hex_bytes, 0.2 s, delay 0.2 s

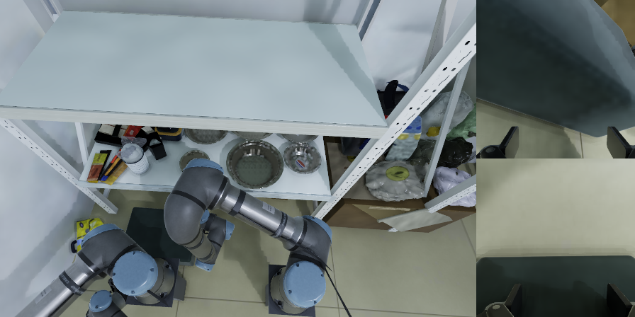R -192 1358 351, -16 99 -4, -7 -5 -100, 84. L -413 1371 176, 50 52 70, 76 -65 -6, 86. Camera 1029, 1 85 52, 100 -2 0

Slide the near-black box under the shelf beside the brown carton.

7E47FC80580080080008B800800800800800800050
